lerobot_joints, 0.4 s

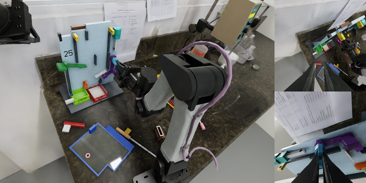R joints -5 107 26 81 -17 110, 434 -216 170, 98 21 0, -7 34 -94, 6. L joints -19 98 113 -68 15 -9, 384 57 341, 46 -43 -78, -32 -90 30, 17. Camera -34 6 597, 54 -41 -74, -41 -89 20
{"right_j1.pos": -4.5, "right_j2.pos": 107.2, "right_j3.pos": 26.5, "right_j4.pos": 80.9, "right_j5.pos": -16.5, "right_j6.pos": 109.9, "right_grip.pos": 7, "left_j1.pos": -18.5, "left_j2.pos": 97.9, "left_j3.pos": 112.8, "left_j4.pos": -68.3, "left_j5.pos": 15.1, "left_j6.pos": -9.2, "left_grip.pos": 19}

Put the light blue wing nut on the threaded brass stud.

{"right_j1.pos": -4.6, "right_j2.pos": 107.1, "right_j3.pos": 26.5, "right_j4.pos": 80.9, "right_j5.pos": -16.6, "right_j6.pos": 110.4, "right_grip.pos": 51, "left_j1.pos": -18.5, "left_j2.pos": 97.9, "left_j3.pos": 112.8, "left_j4.pos": -68.3, "left_j5.pos": 15.1, "left_j6.pos": -9.2, "left_grip.pos": 18}
